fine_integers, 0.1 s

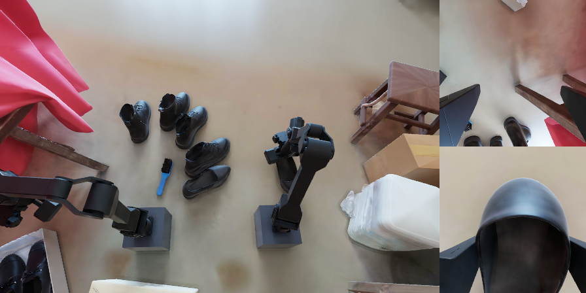R 308 -320 72, 11 5 -99, 29 -96 -1, 69. L 68 540 326, 20 17 -97, 50 83 25, 86. Camera -154 -18 1085, 46 -2 -89, -2 -100 1
30798,-31992,7248,-30745,-4485,-1789,6913,6782,53962,32631,8119,28683,3305,8600

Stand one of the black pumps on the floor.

30551,-36098,6854,-31152,-769,-1937,2842,6782,53950,32626,8110,28687,3279,8596
